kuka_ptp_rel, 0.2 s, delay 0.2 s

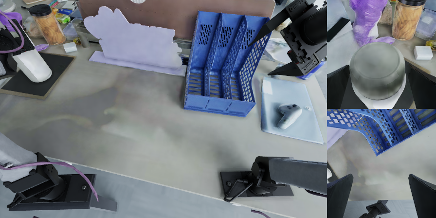R joints -2 69 92 -79 -6 51, 245 -272 301, 56 9 -82, -63 -60 -49, 87. L joints 26 101 57 39 0 0, 477 538 186, 90 43 -9, 43 -90 0, 87. Camera -85 -5 555, 56 -3 -83, -3 -100 2

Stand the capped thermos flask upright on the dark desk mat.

R: GRIP(87.0)
L: PTP_REL {A1 -0.09, A2 -7.86, A3 -3.34, A4 -4.24, A5 -0.08, A6 -0.01}
L: GRIP(86.9)
